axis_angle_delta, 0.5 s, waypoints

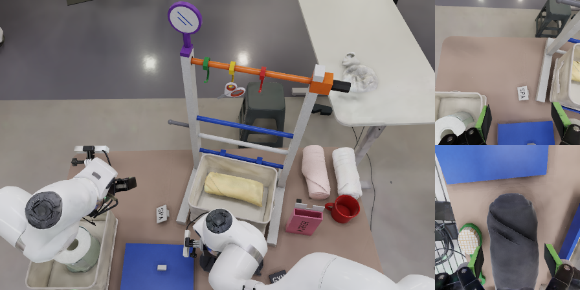R 303 -18 84, 0 0 -100, 100 -2 0, 86. L 439 274 375, 58 -10 -80, 6 -98 17, 83. Camera 3 -10 1233, 55 0 -84, -1 -100 0

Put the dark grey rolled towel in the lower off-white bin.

right position: 0.0 0.5 -5.1; rotation: -0.04 0.04 1.00 0.5; gripper: 8.7
left position: 0.0 0.0 0.0; gripper: 8.2
